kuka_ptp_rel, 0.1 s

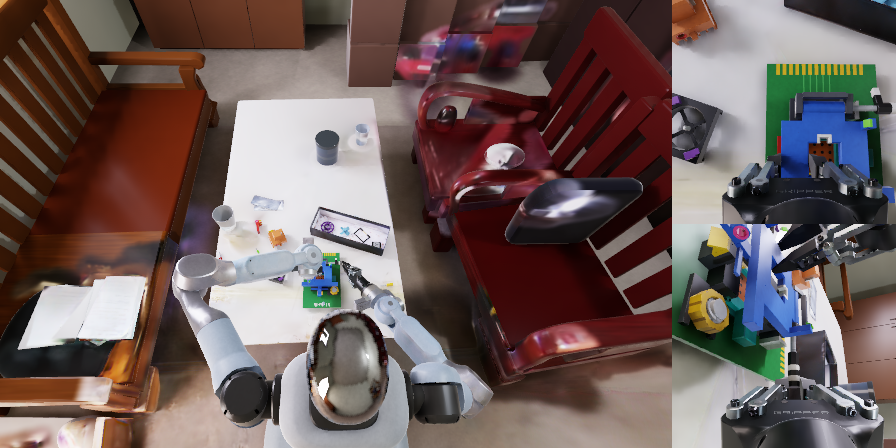R joints -54 59 -7 97 -50 -7 -10, 545 -41 64, 80 48 -35, 40 0 92, 13. L joints 152 58 -99 -97 -151 16 -62, 494 89 71, 23 -1 -97, -1 -100 0, 30. Camera -90 32 1383, 53 -3 -85, -3 -100 2

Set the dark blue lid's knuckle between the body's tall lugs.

R: PTP_REL {A1 -0.01, A2 0.13, A3 -0.11, A4 0.05, A5 -0.14, A6 -0.17, A7 -0.03}
R: GRIP(0.0)
L: GRIP(0.0)
